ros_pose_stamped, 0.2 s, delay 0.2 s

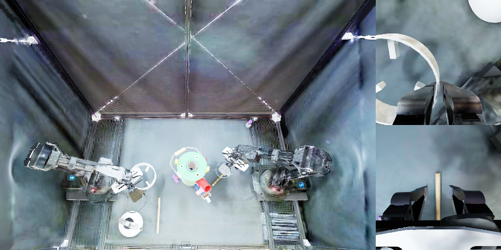R 97 -255 61, -1 0 -100, -72 -70 1, 35. L -21 289 115, 0 2 -100, -61 79 2, 3. Camera -248 10 1228, 45 -1 -89, 0 -100 1
right_pose: {position: {x: 0.0972, y: -0.2546, z: 0.0607}, orientation: {x: 0.921, y: -0.390, z: -0.002, w: 0.002}}
right_gripper: {position: 0.0351}
left_pose: {position: {x: -0.0208, y: 0.2887, z: 0.1150}, orientation: {x: -0.323, y: 0.946, z: 0.009, w: 0.002}}
left_gripper: {position: 0.0027}

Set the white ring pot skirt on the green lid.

right_pose: {position: {x: 0.0972, y: -0.2547, z: 0.0605}, orientation: {x: 0.921, y: -0.390, z: -0.002, w: 0.003}}
left_pose: {position: {x: -0.0161, y: 0.2455, z: 0.2242}, orientation: {x: -0.319, y: 0.948, z: 0.002, w: -0.002}}
left_gripper: {position: 0.0000}
